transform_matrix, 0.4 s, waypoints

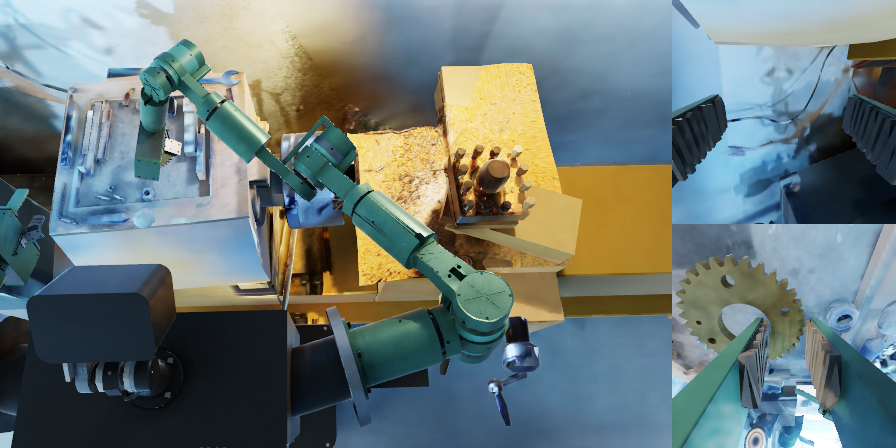R 402 148 354, 3 34 -94, -100 4 -1, 24. L 356 463 224, 93 -2 -38, -38 2 -93, 80. Camera -82 -213 1308, 33 -2 -94, -3 -100 1
right matrix: -0.038 -0.999 0.028 0.402 -0.938 0.045 0.343 0.148 -0.344 -0.013 -0.939 0.354; gripper: 0.024
left matrix: -0.028 -0.376 0.926 0.356 -1.000 0.024 -0.020 0.463 -0.014 -0.926 -0.377 0.224; gripper: 0.080

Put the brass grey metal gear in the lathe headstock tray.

right matrix: -0.041 -0.999 0.030 0.401 -0.936 0.049 0.347 0.149 -0.348 -0.014 -0.937 0.329; gripper: 0.012
left matrix: -0.028 -0.376 0.926 0.356 -1.000 0.024 -0.020 0.463 -0.014 -0.926 -0.377 0.223
